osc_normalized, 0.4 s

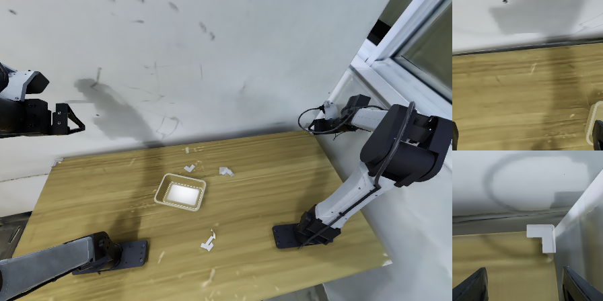R 427 -515 78, 60 2 -80, 4 -100 1, 55. L 268 353 315, 47 -1 -88, 0 -100 1, 98. Camera -24 -11 623, 54 -10 -84, -10 -99 5

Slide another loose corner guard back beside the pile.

[-0.130, 0.313, 0.031, -0.009, 0.040, 0.084, -0.14, 0.000, 0.000, 0.000, 0.000, 0.000, 0.000, -1.00]
